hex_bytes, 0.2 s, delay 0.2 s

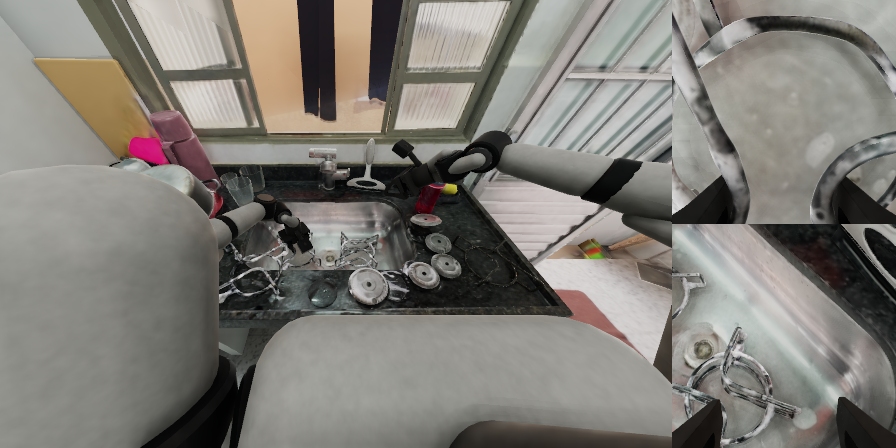R 176 341 484, -54 71 46, 65 1 76, 53. L -147 604 453, 3 100 -8, -82 -2 -57, 43. Base. Camera 488, 1 72 69, 100 -1 0

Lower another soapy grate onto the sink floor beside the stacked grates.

80080080080080080067E7F280683C800800800FFF800800800
